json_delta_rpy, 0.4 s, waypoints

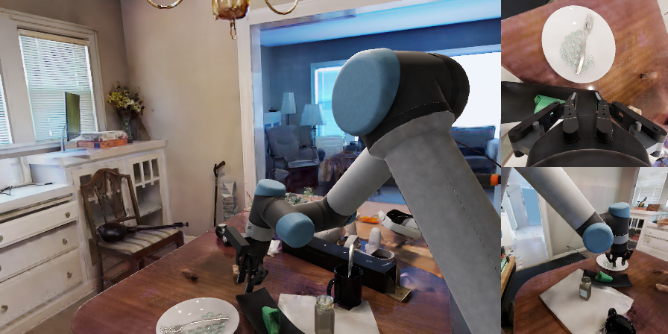R 682 -121 108, 28 7 -96, 90 -37 24, 36. Camera 134 533 595, 61 -77 -18, -79 -61 -3

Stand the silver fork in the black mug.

{"arm": {"position": {"x": 29.7, "y": 73.8, "z": -17.4}, "rotation": {"roll": 19.7, "pitch": 6.3, "yaw": -9.0}, "grip": 0.43}}
